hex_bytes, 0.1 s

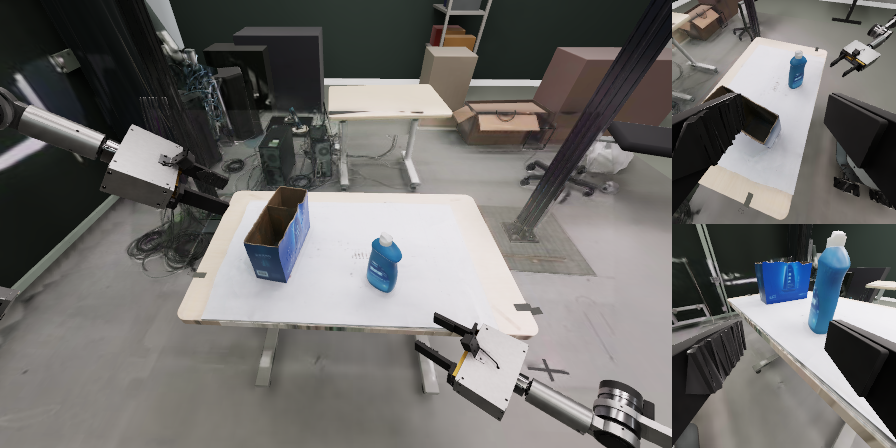R 203 584 264, -74 21 64, 66 0 75, 72. L -226 321 420, 73 65 22, 28 0 -96, 72. Base. Camera 680, 0 69 72, 100 0 0

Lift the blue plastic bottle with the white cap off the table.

80080080080080080003F80080080080080080000B83F800800
